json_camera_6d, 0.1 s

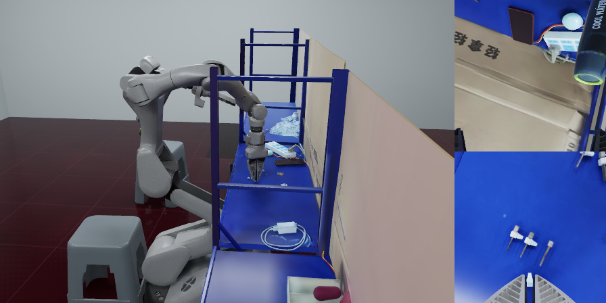R 134 130 1913, 0 94 34, 95 -11 30, 6. L 39 -261 2152, 92 39 5, -4 -3 100, 119. Camera 798, 0 -94 -34
{"right": {"position": [0.134, 0.130, 1.913], "rotation": [-0.322, -0.321, 0.891, 0.947, -0.112, 0.302], "gripper": 0.006}, "left": {"position": [0.039, -0.261, 2.152], "rotation": [-0.391, 0.920, 0.010, -0.038, -0.027, 0.999], "gripper": 0.119}}

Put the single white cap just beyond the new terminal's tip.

{"right": {"position": [0.134, 0.134, 1.913], "rotation": [-0.321, -0.318, 0.892, 0.947, -0.110, 0.301], "gripper": 0.004}, "left": {"position": [0.039, -0.261, 2.152], "rotation": [-0.391, 0.920, 0.010, -0.038, -0.027, 0.999], "gripper": 0.119}}
